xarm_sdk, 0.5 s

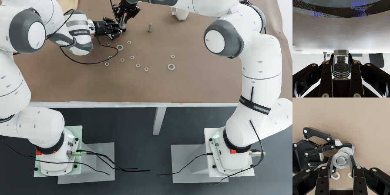R 559 107 72, -13 33 -94, 31 -88 -35, 34. L 558 111 21, 38 -83 -41, 91 41 1, 31. Camera -219 6 985, 37 -2 -93, 0 -100 2
right.set_servo_cartesian([559.2, 107.4, 71.8, -159.3, 0.7, 19.5])
right.set_gripper_position(333)
left.set_servo_cartesian([557.9, 111.2, 20.5, 178.6, 65.6, 113.1])
left.set_gripper_position(297)

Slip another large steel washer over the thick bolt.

right.set_servo_cartesian([559.7, 107.3, 66.0, -159.6, 0.2, 19.3])
right.set_gripper_position(0)
left.set_servo_cartesian([556.0, 111.0, 13.7, 179.6, 65.1, 113.8])
left.set_gripper_position(0)
